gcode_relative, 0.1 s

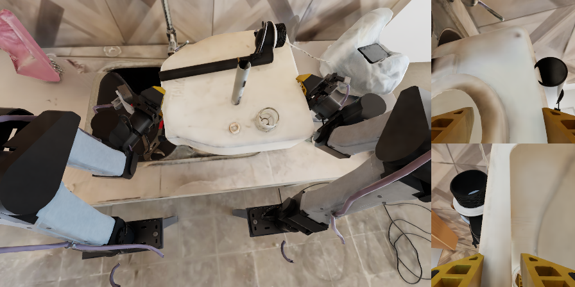R 372 -300 157, 81 58 4, 8 -5 -100, 25. L 379 101 115, 82 -57 -4, -9 -19 98, 51. Camera 53 -1 555, 34 -9 -93, -11 -99 6

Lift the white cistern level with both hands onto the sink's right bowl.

T1 G91 G1 X0.0 Y0.2 Z-0.5 A0.1 B0.1 C0.0 S0.0
T2 G91 G1 X0.6 Y-0.1 Z0.0 A0.0 B0.0 C0.0 S49.9
